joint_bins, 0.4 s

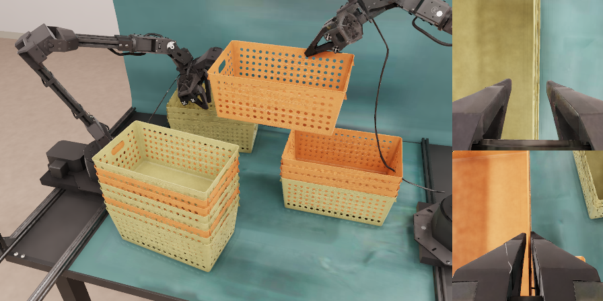R joints -23 -17 0 25 60 -21, 90 -66 424, -5 79 -62, 99 -3 -12, 2. L joints 46 -24 40 -12 50 48, 202 231 186, 18 -40 -90, -98 -9 -16, 27. Camera -789 -166 807, 75 26 -60, 30 -95 -4

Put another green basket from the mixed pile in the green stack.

95 111 151 153 140 93 0 116 119 106 138 160 109 100
